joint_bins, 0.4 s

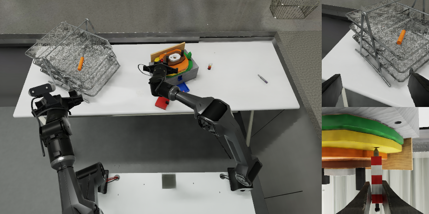R joints 48 130 -105 -77 50 -81, 505 18 168, 91 -12 -39, 12 99 0, 12. L joints 23 45 -41 -2 29 3, 246 392 296, 83 34 -45, 37 -93 -1, 83. Camera -141 47 895, 49 -2 -87, -3 -100 1

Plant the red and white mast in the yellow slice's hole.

128 130 132 123 127 136 1 128 128 128 128 128 128 214
